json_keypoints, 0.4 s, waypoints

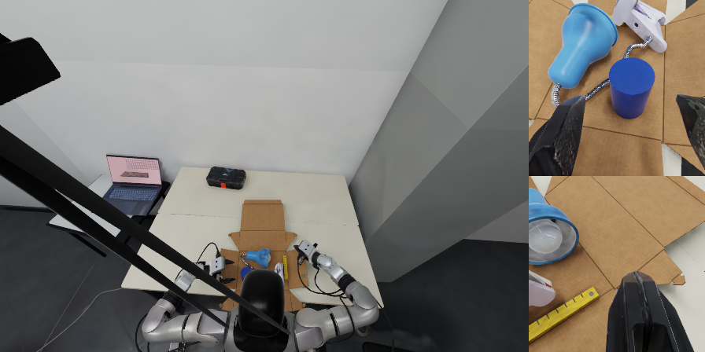R 332 -142 131, 58 67 -46, 81 -56 19, 0. L 215 139 116, 20 -86 -47, -97 -23 -1, 65. Camera -79 -15 1034, 69 4 -72, 5 -100 0
{"right": {"points": [262.7, -222.7, 186.2, 324.1, -136.4, 128.9, 340.2, -147.6, 132.8]}, "left": {"points": [190.8, 241.9, 172.7, 173.7, 129.5, 115.3, 256.8, 148.7, 116.1]}}

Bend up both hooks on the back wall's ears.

{"right": {"points": [271.2, -217.1, 181.7, 343.3, -143.6, 119.3, 357.2, -157.7, 122.0]}, "left": {"points": [197.1, 292.4, 196.6, 182.4, 178.6, 141.1, 266.2, 199.1, 143.8]}}
